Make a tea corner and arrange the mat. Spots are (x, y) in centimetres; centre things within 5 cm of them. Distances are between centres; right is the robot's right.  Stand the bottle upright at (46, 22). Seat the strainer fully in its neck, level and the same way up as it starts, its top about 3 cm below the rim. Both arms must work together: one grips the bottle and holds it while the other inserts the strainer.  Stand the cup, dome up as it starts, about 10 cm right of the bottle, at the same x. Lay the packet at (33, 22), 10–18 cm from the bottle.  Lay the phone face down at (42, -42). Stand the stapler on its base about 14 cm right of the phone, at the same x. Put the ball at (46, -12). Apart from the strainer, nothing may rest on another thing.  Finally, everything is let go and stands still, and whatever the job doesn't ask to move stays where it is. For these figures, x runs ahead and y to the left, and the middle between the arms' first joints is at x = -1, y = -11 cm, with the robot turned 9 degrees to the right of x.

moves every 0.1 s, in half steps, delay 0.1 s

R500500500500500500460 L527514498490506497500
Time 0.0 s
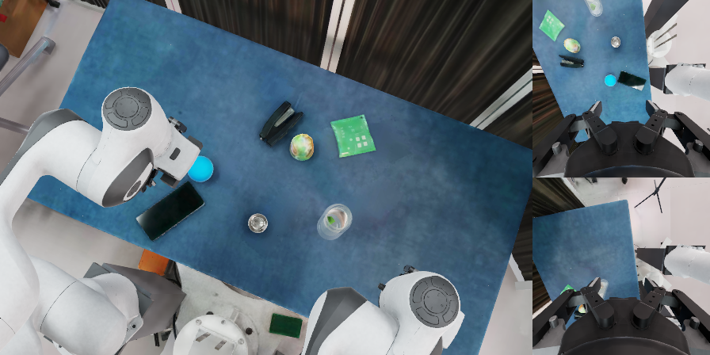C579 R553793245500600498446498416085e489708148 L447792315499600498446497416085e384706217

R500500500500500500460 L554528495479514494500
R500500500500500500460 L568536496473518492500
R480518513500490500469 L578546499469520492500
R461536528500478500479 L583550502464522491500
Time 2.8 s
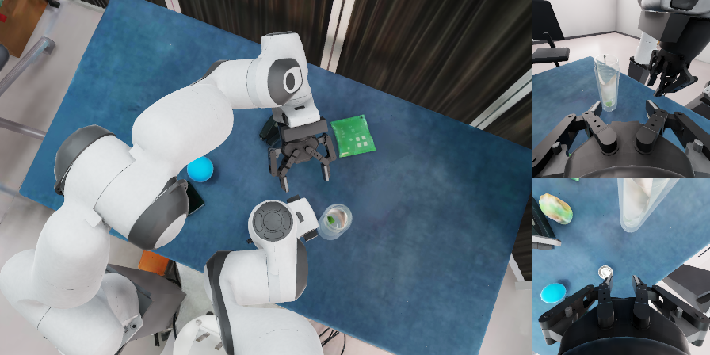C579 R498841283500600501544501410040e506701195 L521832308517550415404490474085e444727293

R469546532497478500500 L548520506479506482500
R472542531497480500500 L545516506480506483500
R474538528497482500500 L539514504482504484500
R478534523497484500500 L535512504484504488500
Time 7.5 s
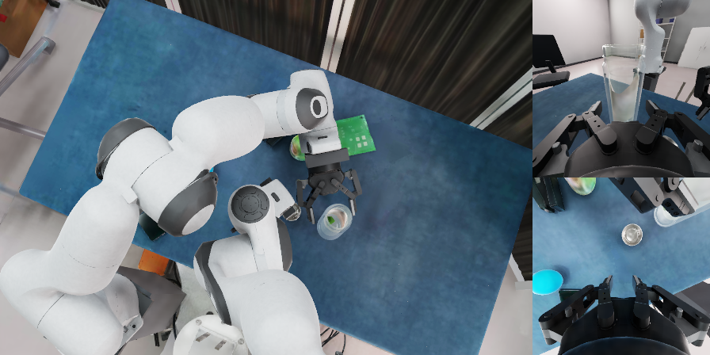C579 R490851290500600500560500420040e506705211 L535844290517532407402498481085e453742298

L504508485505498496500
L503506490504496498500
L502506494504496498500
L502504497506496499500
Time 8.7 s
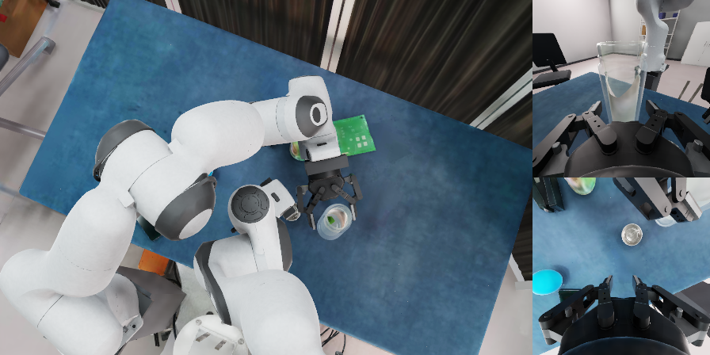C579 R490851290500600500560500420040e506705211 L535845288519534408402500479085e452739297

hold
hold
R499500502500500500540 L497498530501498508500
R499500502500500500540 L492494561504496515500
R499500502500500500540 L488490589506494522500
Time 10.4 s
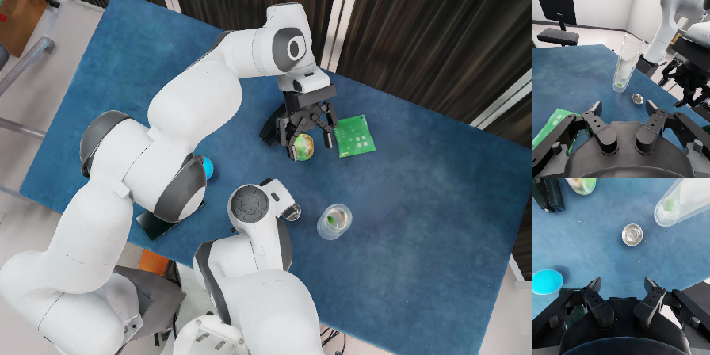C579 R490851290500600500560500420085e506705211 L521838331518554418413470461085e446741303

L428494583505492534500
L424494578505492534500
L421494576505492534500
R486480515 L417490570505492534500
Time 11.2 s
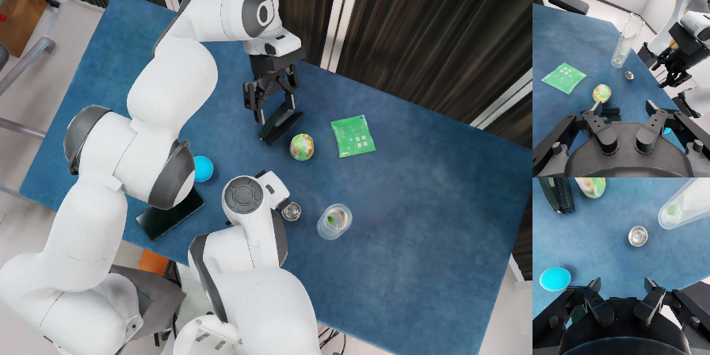C579 R486845295501600500562500421085e506705211 L500836352514565425427455448085e441740306

R437448558499506502500 L401476546508488533500
R433466562498506503500 L395476536506486532500
R430484567498506503500 L391478528506486532500
R428500573498506503500 L389478522506486532500
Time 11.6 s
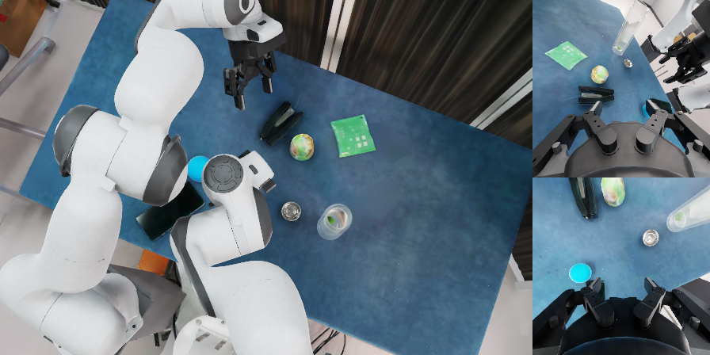C579 R478836304501600501561500421085e504706211 L487833360512570430437451440085e438737306

R426522575496506502500 L388480516506484532500
R427538578 L389482512507484530500
R432546577 L396484509508484529500
R447542560 L419488504508486523500
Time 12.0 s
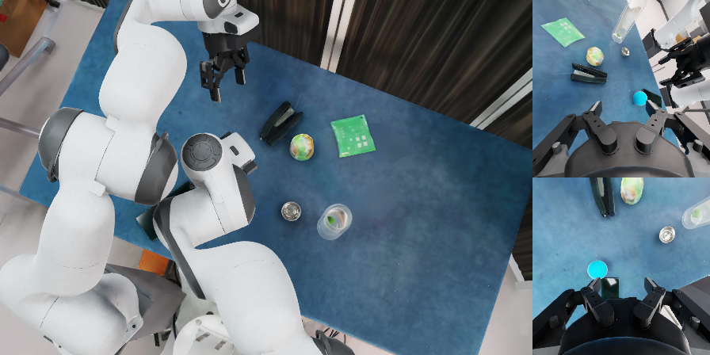C579 R468836313500600501561500421085e503709219 L473831363508574433447446434085e434733305

R456544555 L429490502507488520500
R465540546 L438492499507490520500
R469538542 L441494498506490519500
R472534537 L446494499504492518500
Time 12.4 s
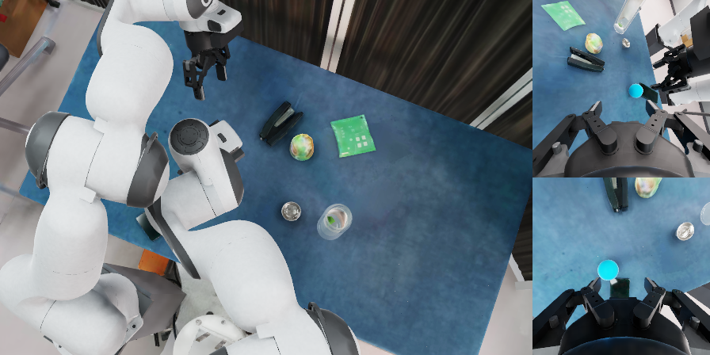C579 R463840319500600500561500420085e501714226 L465830364508576436453446430085e432729302

R476532532 L451494498505492516500
R480528527 L456496499504494515500
R484526525 L460496500504494515500
R485526524 L463496500504494515500
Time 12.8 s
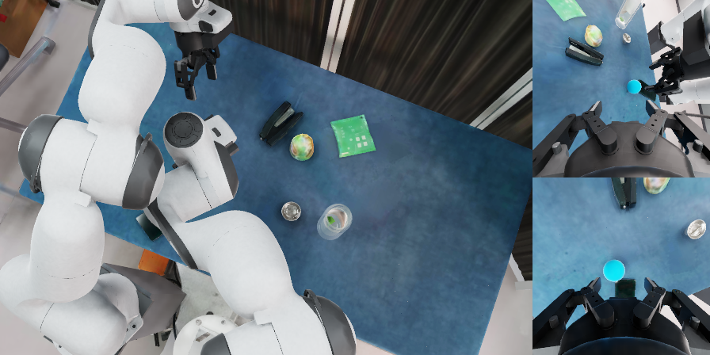C579 R460843322499600499561500420085e501717230 L460829364507577437456446428085e430727301

R485524524 L463496502504494515500
R483524522 L464496501504496515500
R487522518 L469496502503496512500
R490520513 L474496501502498511500
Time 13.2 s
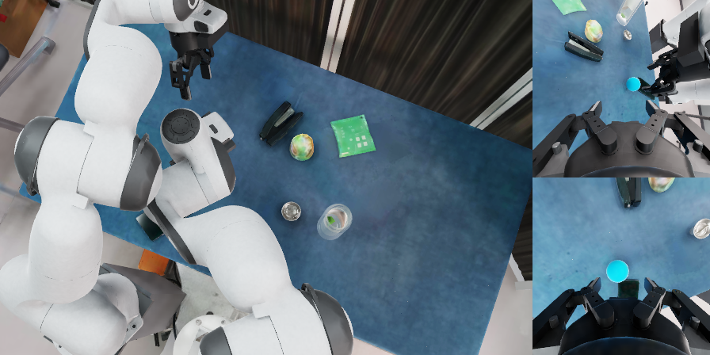C579 R458844324499600499561500420085e500719232 L458829365507578438459446427085e430725300

R494516511 L478496499502498511500
R496514509 L480498500502498511500
R496514509 L483498500502498511500
R496514509 L483498500500498510500
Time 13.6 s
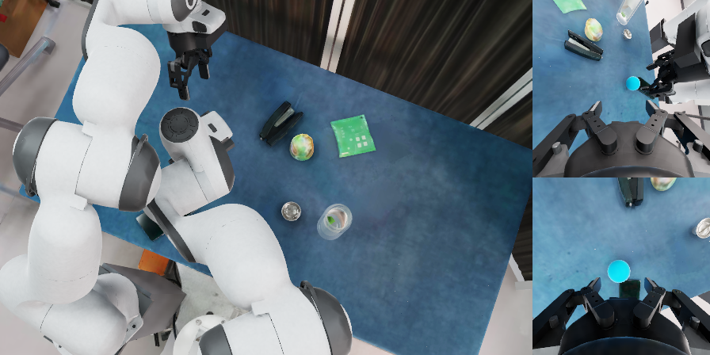C579 R458845324499600499560500420085e500720233 L457829365506579439460446426085e429725300

R495514506 L486498499501498508500
R496510505 L490498500
R499506504 L496498499
hold
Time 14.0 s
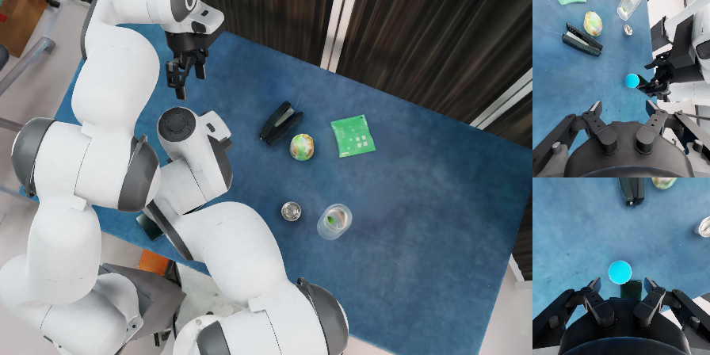C579 R457847325500600499559499420085e499721234 L455829365504579439462445426085e429725300

hold
R500496500
R500496497
hold
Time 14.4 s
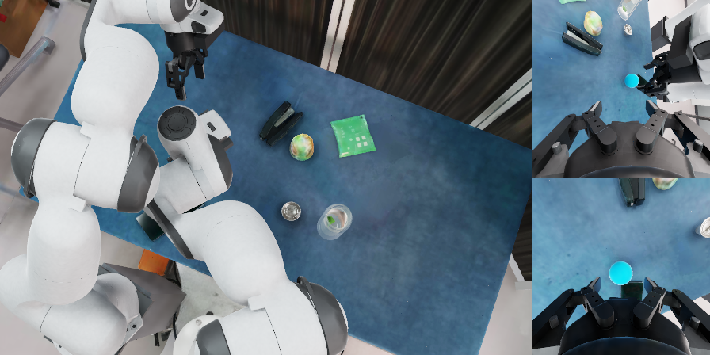C579 R457847325500600499559499419085e499721235 L455828364504579439462445426085e429724300

R500498497
R500498497
R500498497
R500498497
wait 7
R497524500
R494544505
R492552507
R491562508
R493564512
R496560515
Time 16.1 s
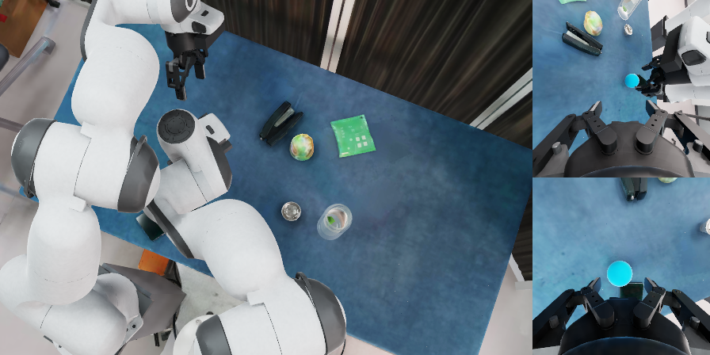C579 R457852324501600498560498420085e498723236 L455828364504579439462445426085e429724300

R498546516
R497540518
R498534519
R497532520
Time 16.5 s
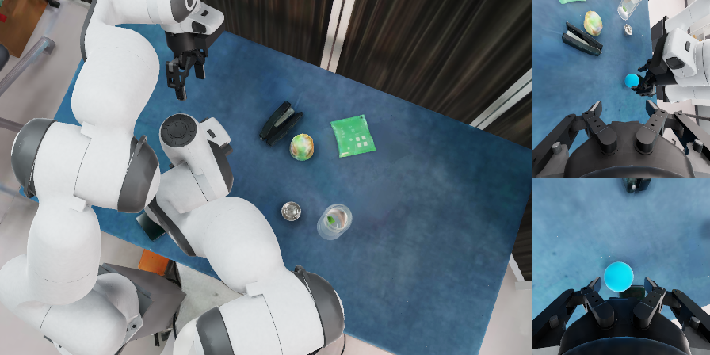C579 R457857323500600498560498420085e498726239 L455828364504579439462445426085e429724300

R497534520
R497530520
R497530520
R497532520
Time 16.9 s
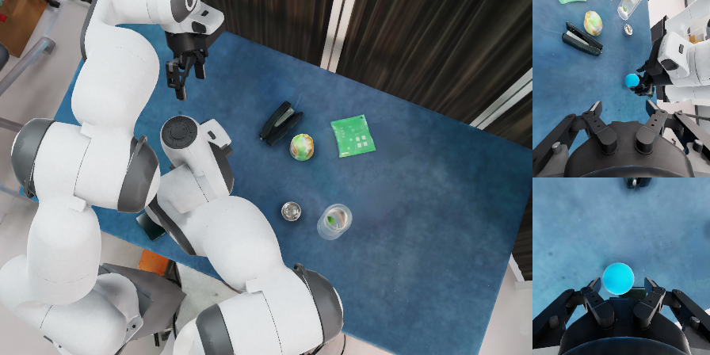C579 R457860323500600498560498420085e498727240 L455828364504579439462445426085e429724300

R497528520
R497524520
R497520520
R497516520
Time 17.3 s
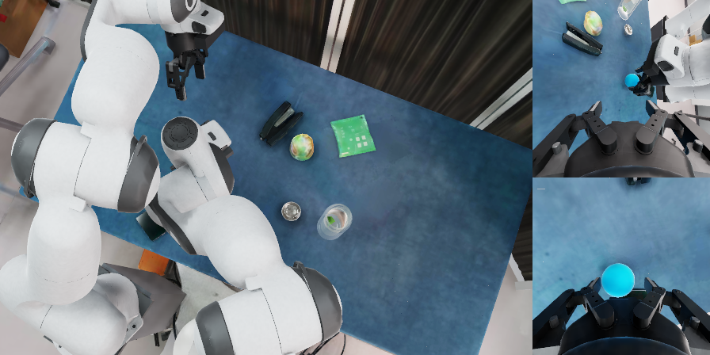C579 R457861324500600498560498420085e497728240 L455828364504579439462445426085e429724300

R497514518
R498510513
R498506506
hold
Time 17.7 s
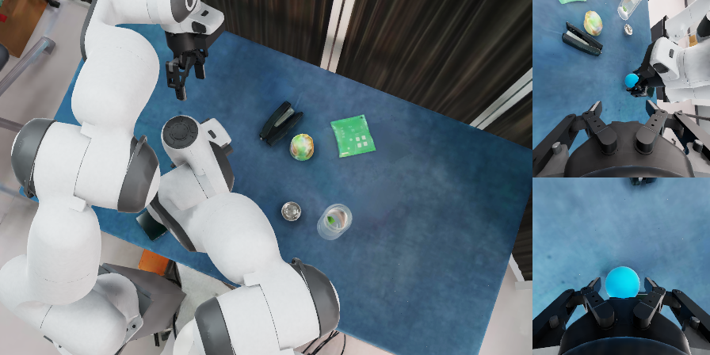C579 R456863326500600499559499420085e497729242 L455828364504579439462445426085e429724300

hold
R501496498
R501496498
R502496497
R502496497
R502496497
R502496497
R502496497
R502496497
R502496497
R502496497
R502496497
R502498497
R502498497
R501498496
R501500496
R501500496
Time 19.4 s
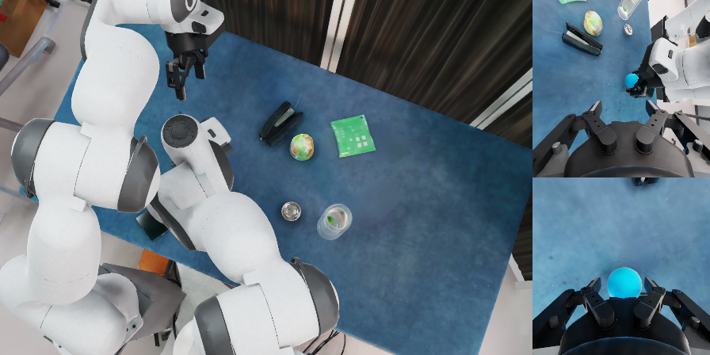C579 R456863326500600500559500420085e497730242 L455828364504579439462445426085e429724300

R501500496
hold
hold
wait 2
R500500500500500500460
